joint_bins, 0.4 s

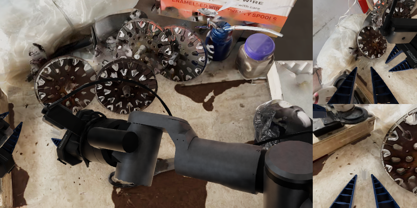R joints -64 -11 79 -60 -45 20 -74, 423 214 17, 34 69 -64, 89 -45 0, 29. L joints 9 75 -20 -121 -4 12 53, 412 284 130, 81 -34 -47, -55 -73 -41, 28. Camera 138 12 825, 39 -2 -92, -5 -100 0

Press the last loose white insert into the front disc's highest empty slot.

128 128 128 128 128 128 128 30 128 128 128 128 128 128 128 72
